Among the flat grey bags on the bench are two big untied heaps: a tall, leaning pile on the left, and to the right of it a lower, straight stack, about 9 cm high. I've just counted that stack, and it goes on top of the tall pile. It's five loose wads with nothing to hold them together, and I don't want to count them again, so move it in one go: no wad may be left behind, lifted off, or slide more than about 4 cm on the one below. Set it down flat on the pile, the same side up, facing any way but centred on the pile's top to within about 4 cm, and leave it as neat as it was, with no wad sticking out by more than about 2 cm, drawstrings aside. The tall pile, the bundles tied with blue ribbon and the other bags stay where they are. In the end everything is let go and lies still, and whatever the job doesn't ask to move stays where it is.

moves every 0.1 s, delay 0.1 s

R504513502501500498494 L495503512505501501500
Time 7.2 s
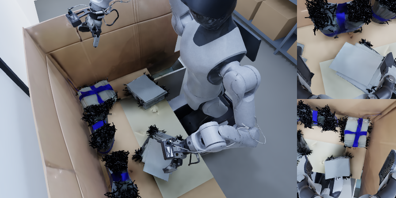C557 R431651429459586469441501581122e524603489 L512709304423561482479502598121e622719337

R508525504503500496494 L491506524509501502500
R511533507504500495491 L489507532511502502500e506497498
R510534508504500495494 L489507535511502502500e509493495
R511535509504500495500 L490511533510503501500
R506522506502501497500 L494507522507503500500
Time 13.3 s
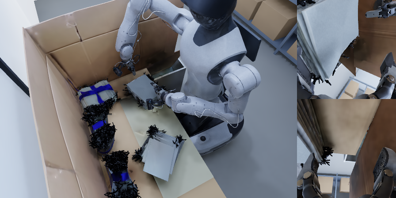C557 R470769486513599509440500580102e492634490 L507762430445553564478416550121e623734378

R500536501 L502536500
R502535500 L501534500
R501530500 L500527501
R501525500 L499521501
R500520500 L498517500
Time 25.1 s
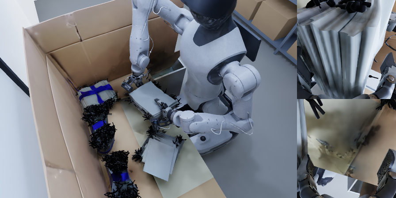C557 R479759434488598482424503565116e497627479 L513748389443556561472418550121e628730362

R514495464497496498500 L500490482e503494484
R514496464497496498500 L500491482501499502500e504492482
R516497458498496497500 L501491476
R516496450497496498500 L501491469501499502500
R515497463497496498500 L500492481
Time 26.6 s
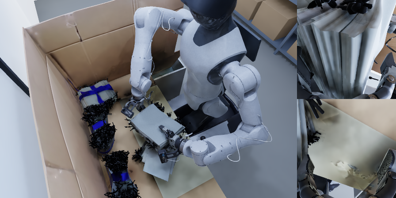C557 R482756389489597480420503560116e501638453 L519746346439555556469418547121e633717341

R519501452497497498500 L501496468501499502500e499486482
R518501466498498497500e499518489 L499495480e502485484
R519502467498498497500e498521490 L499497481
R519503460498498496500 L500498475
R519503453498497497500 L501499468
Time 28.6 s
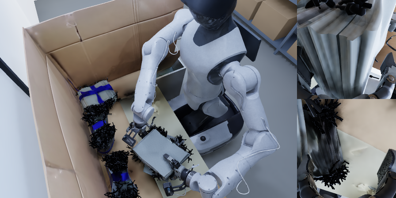C557 R485764353489597479420503560116e511667433 L523753311438555555469418547121e627702323

R516502494499498498500 L495496505
R516501494499498497500 L495496505
R516501494499498497500 L495496506
R515500493498498497500 L495496506
R515500493498498497500 L495496506
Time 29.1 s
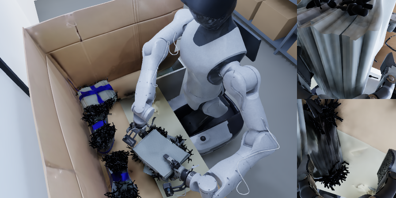C557 R485764353488597480420503560116e511668433 L523754311438555555469418547121e627702323

R515500494499498497500 L495496506
R515500493499498497500 L495496506
R515500493499498497500 L495496506
R515500493499498497500 L495496506
R516500493499498497500 L495496506
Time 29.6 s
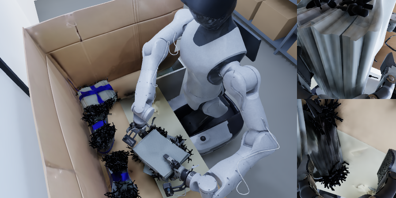C557 R485764353488597480420503560116e511668433 L523754311438555555469418547121e627702323

R516500493498497497500 L495496506
R516500494498497497500 L495496506
R516500494499498497500 L495496506
R515500493499498497500 L495496506
R515500493499498497500 L495496506
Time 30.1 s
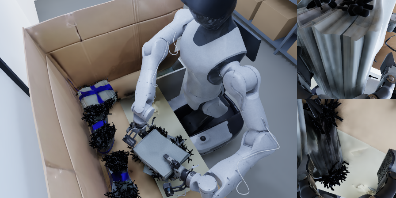C557 R485764353488597479420503559116e511668433 L523754311438555555469418547121e627702323

R515500493499498497500 L495496506
R515500493499498497500 L495496506
R515501493498498497500 L495496506
R510502500498498498500 L498498502
R505502506499498497500 L502499498
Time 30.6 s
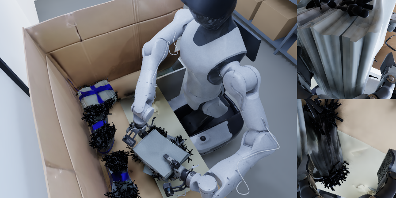C557 R485765353489597479420503560116e511668434 L523753311438555556469417547121e627701323

R499499510499498497500 L506497493
R490495513 L510496488
R484484517499500499500 L514488479500492500500e519478494
R482473518498500499500 L517482473500485500500e532469496
R484457513 L516475481499489498500
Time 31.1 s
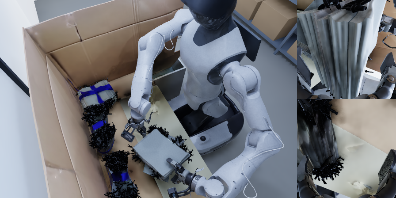C557 R483762360493597478418507557119e505661439 L527749304432552552468416543121e630697322

R488447509 L511469490500493498500
R493443504 L505463495499496500500
R496445502e497469517 L503464498
R498467500e497484511 L501478500
R499487498 L500493500
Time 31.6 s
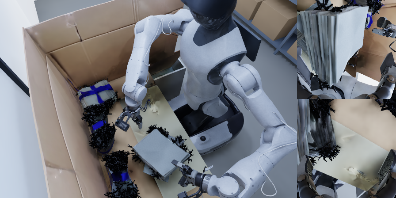C557 R478738363492597477418507557119e502646447 L531733299428554544463417541121e640686321

R501499501
hold
hold
hold
hold
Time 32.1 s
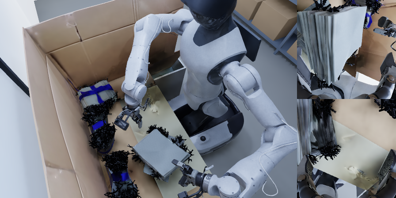C557 R478737363493597476418508557119e501645448 L531732299428554544463417541121e640685321

hold
hold
hold
hold
hold
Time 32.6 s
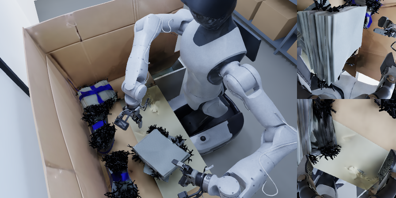C557 R478737363493597476418508557119e501645448 L531732299428554544463417541121e640685321

hold
hold
hold
hold
hold
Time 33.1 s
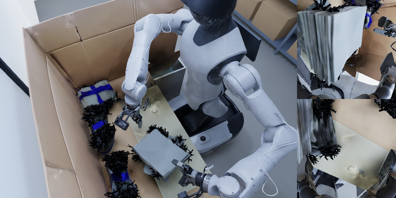C557 R478737363493597476418508557119e501645448 L531732299428554544463417541121e640685321

done
